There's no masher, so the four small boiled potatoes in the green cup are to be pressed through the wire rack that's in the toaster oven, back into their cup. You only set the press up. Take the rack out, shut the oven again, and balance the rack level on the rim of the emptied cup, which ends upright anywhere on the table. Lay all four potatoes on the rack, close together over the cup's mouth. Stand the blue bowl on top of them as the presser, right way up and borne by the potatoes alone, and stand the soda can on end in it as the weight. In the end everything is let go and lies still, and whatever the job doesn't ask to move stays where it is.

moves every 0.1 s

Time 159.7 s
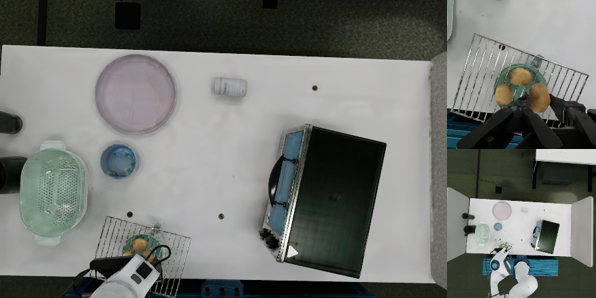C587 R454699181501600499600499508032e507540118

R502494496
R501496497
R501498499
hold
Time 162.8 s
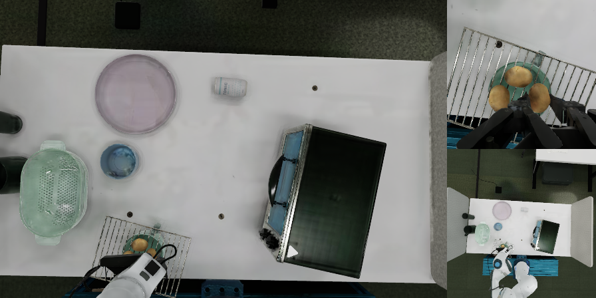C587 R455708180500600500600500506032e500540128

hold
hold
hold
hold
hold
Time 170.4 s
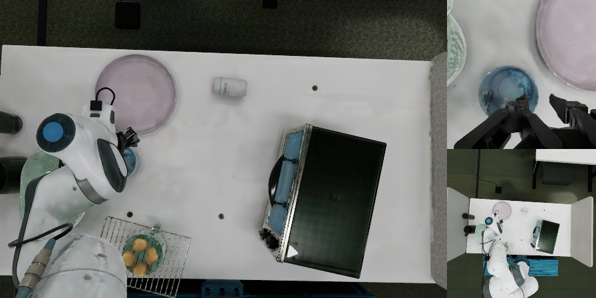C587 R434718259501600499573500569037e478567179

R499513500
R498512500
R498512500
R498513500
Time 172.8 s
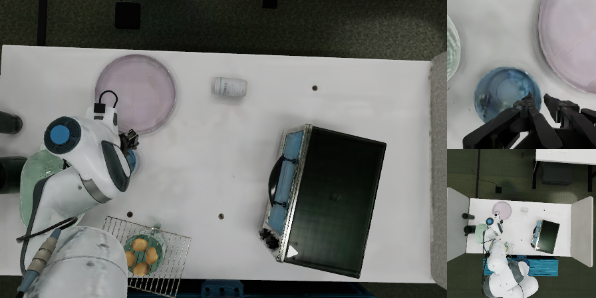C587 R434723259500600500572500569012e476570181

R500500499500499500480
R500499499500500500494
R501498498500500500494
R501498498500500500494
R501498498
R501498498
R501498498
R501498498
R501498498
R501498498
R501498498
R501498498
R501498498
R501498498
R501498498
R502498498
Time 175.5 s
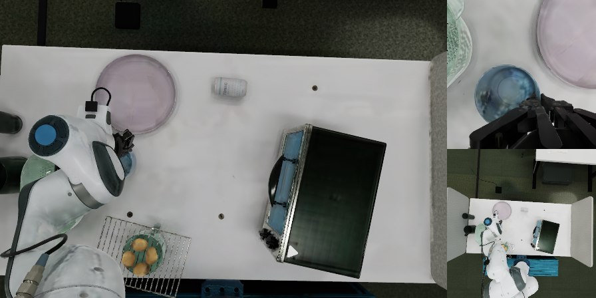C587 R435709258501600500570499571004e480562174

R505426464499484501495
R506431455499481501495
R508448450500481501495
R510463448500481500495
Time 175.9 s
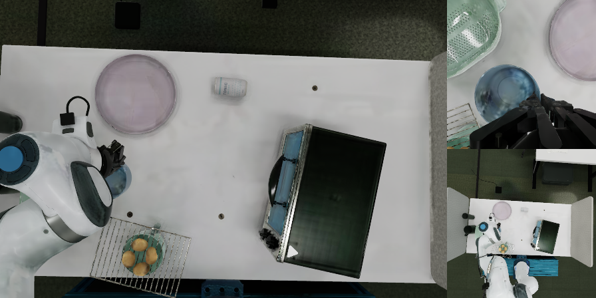C587 R436692248501600500560500580004e485552162

R510474450500482500495
R510483450500482500495
R509488452500482501495
R508490454501482501495
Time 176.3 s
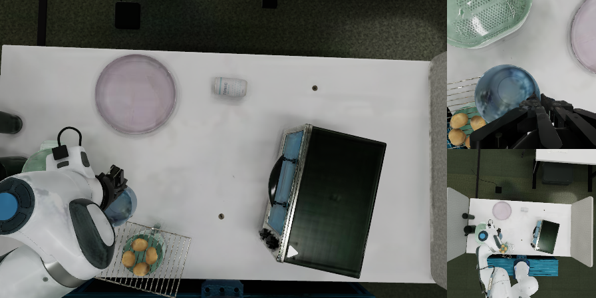C587 R440687231502600498545501590004e491545149

R506491455501482502495
R504491455502482502495
R503491456502483503495
R502491456502483503495
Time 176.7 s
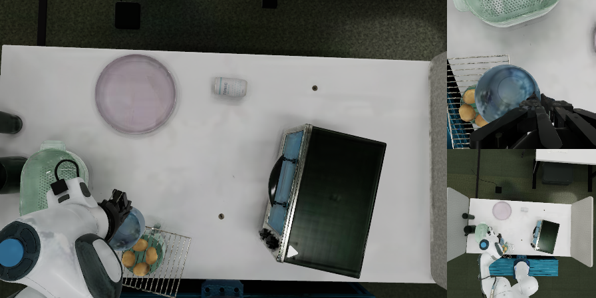C587 R443687218503600498532501595004e495542140

R502490456502483503495
R500490458502484504495
R497490469502488504495
R495490474502490504495
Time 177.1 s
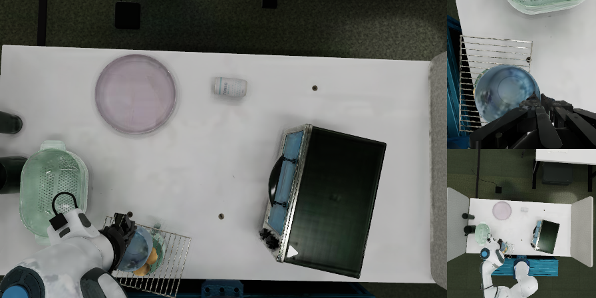C587 R447687204504600499516500599004e500540130

R493490479501491505495
R492490481501491505495
R491490483501492505495
R490490486501493505495
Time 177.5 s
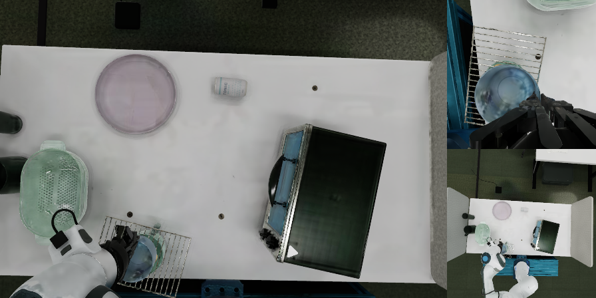C587 R449687198504600499509500600004e503539124

R489490489501494505495
R488490491501495505495
R488490492501495505495
R488491492501495505495
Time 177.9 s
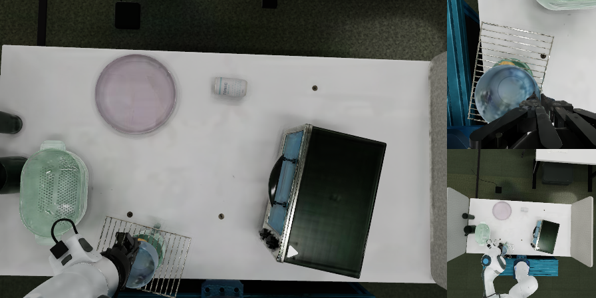C587 R449687194504600499506500600004e505539122

R487491492501495504495
R487490495501496504495
R486490498501497505495
R486490500500498505495
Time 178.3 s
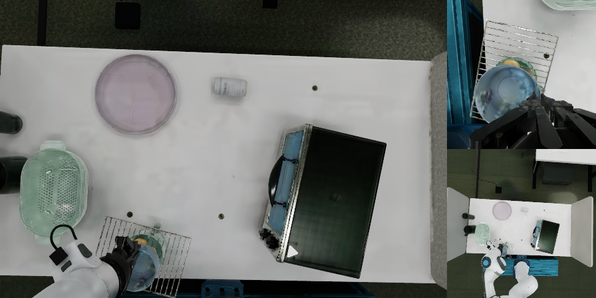C587 R450687192504600500504500600004e506539120

R487490501500498505495
R487491502500498504495
R487491502501498504495
R488491502501498504495
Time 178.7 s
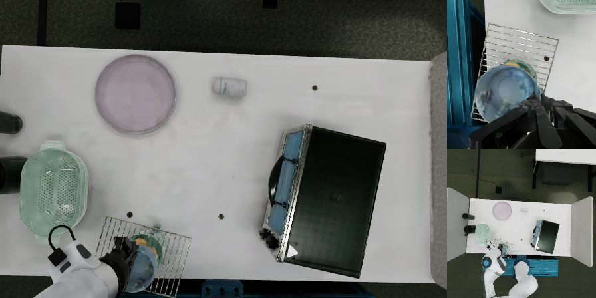C587 R448686192502600500503500600004e506539119

R491493502
R495496501
R498499501
hold
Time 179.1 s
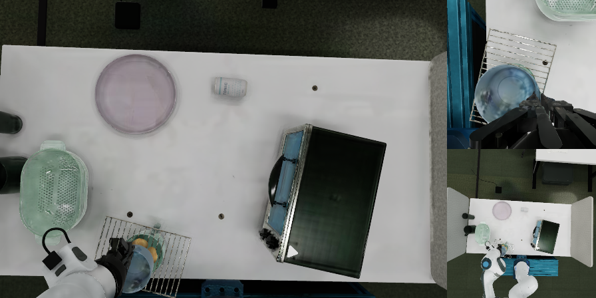C587 R446685193500600501502499600004e507540118

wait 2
R500507500
R501511500
R501515500
R502517499
R501518499
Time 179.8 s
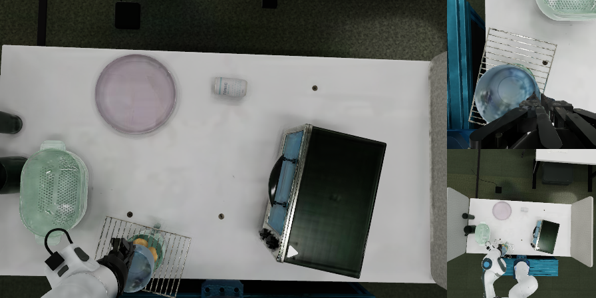C587 R447686192499600501502499600004e507540118

R501518500
R500519500
R501519500
R501516500
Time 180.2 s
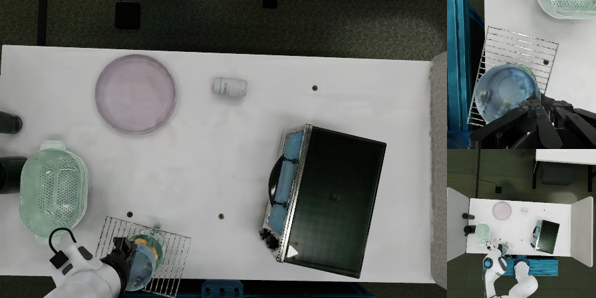C587 R447689192499600501502499600004e506539119

R500513501
R500511501
R500509501
R500509501
R500509501
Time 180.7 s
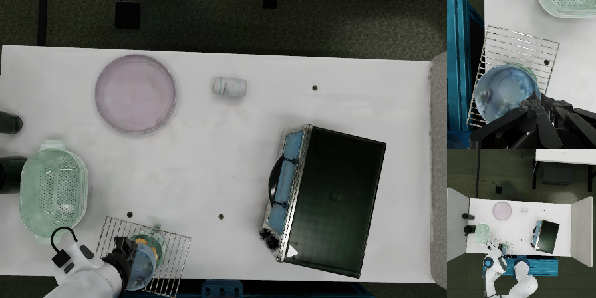C587 R447690192499600501502499600004e505539121

R500508501
R500506501
R500503502
R500500503
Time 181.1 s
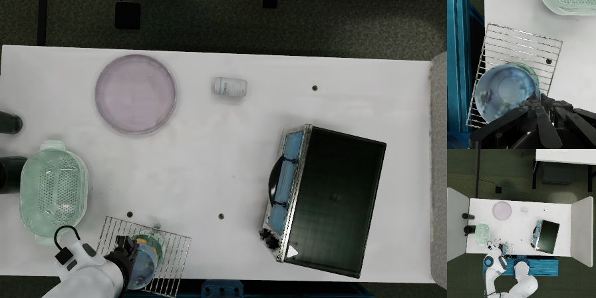C587 R447692191500600500502500600004e504539123

R499498503
R500497503
R501498502
R502499501
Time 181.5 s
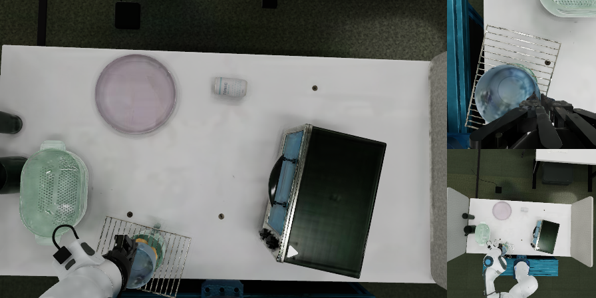C587 R446692192499600500502500600004e503539123

R502499500
R503499500
R503499500
R503499500
R502499500
R502499500
R502499500
R502499500500500499521
R502499500500500499521
R501499500500500499521
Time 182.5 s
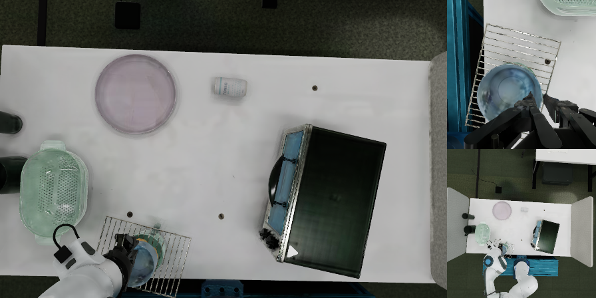C587 R447692192500600500502500600021e503539123

R500500500500500500509
hold
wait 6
R500481499
R499461499
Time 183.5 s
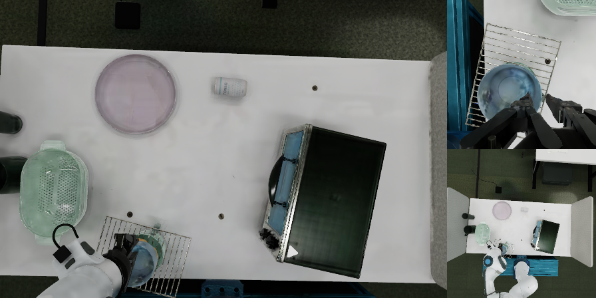C587 R447691192501600499501501600025e504539122

R499462500
R499468500
R501481499
R502490497
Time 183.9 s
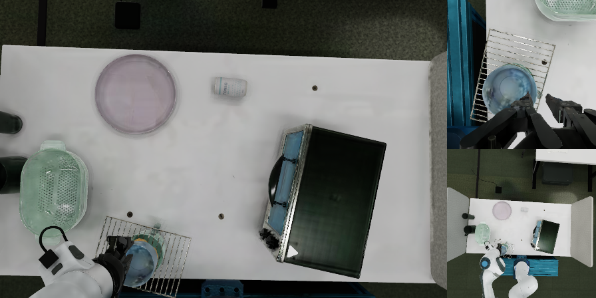C587 R446683193501600500501500600025e507540118

R502495496
R502496496
R502496496
R501496497
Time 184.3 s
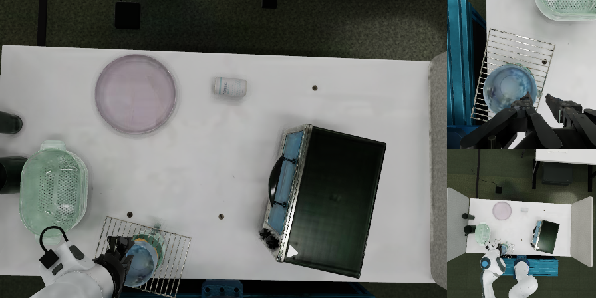C587 R447682193501600500502500600025e507540117

R500497497
R499498497
R498500497
R498501497
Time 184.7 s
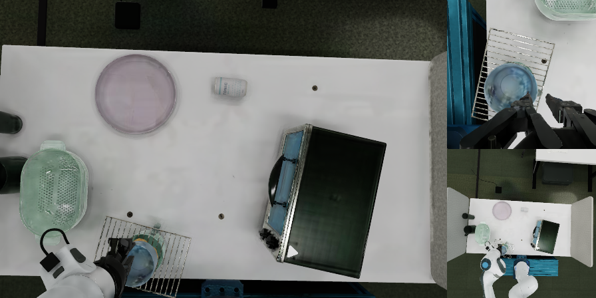C587 R447682193500600501502499600025e509540115

R497501498
R497501499
R498501500
R498501500
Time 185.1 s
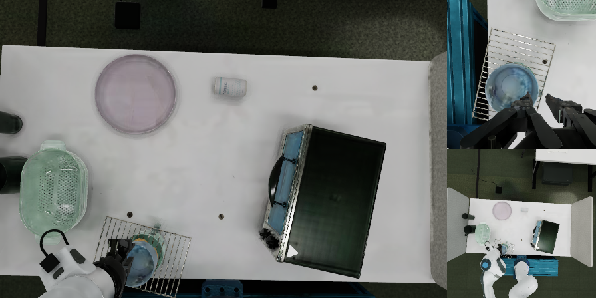C587 R447682192500600500502500600025e509540115

R498501500
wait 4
R499500502500501500500e498500503
R498500505500503500500e496499505
R496499509500506500500e494499508
